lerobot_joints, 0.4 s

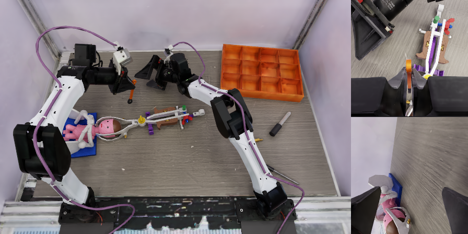R joints 30 151 117 14 -31 58, 523 133 82, 43 86 -28, 20 -40 -90, 89. L joints -6 97 83 -36 49 39, 400 152 208, 34 -80 -50, -91 -42 5, 6. Camera -162 -9 962, 49 1 -87, -1 -100 -2
{"right_j1.pos": 30.2, "right_j2.pos": 150.6, "right_j3.pos": 117.0, "right_j4.pos": 13.5, "right_j5.pos": -31.3, "right_j6.pos": 57.8, "right_grip.pos": 99, "left_j1.pos": -5.7, "left_j2.pos": 97.2, "left_j3.pos": 82.7, "left_j4.pos": -36.0, "left_j5.pos": 49.1, "left_j6.pos": 39.3, "left_grip.pos": 7}

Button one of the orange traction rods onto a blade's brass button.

{"right_j1.pos": 30.2, "right_j2.pos": 150.6, "right_j3.pos": 117.0, "right_j4.pos": 13.5, "right_j5.pos": -31.3, "right_j6.pos": 57.8, "right_grip.pos": 100, "left_j1.pos": -7.8, "left_j2.pos": 109.7, "left_j3.pos": 94.0, "left_j4.pos": -55.4, "left_j5.pos": 37.5, "left_j6.pos": 62.3, "left_grip.pos": 0}
